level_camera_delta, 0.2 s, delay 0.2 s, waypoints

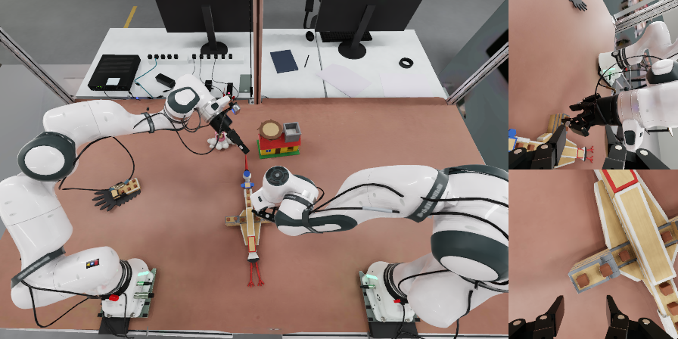R 72 949 273, 3 100 -2, -94 3 35, 51. L -40 745 451, 65 46 -60, 11 -85 -52, 46. Camera 1046, -1 90 44, 100 1 0

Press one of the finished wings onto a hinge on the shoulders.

R654488532502575503524 L500500500500501500501
